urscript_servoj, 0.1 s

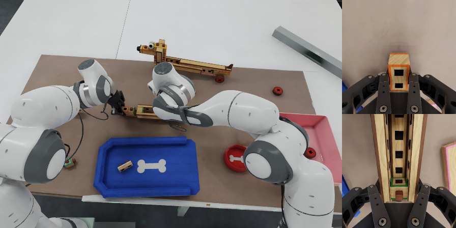R joints 16 41 29 -83 -24 118 -38, 560 38 31, 2 -3 -100, 100 -1 2, 64. L joints -34 16 20 -121 -29 134 -80, 564 256 24, -1 -26 -96, 100 -2 0, 32. Camera 0 -1 975, 51 1 -86, 6 -100 2
servoj([0.2709, 0.7152, 0.5065, -1.4488, -0.4122, 2.0652, -0.6585]) # right
rq_move(68) # right
servoj([-0.5894, 0.2705, 0.3520, -2.1070, -0.5031, 2.3424, -1.3984]) # left
rq_move(163) # left

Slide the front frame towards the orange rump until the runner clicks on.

servoj([0.2993, 0.7659, 0.4974, -1.3749, -0.4139, 2.0365, -0.6388]) # right
rq_move(183) # right
servoj([-0.5909, 0.2782, 0.3504, -2.1051, -0.5061, 2.3493, -1.4028]) # left
rq_move(254) # left
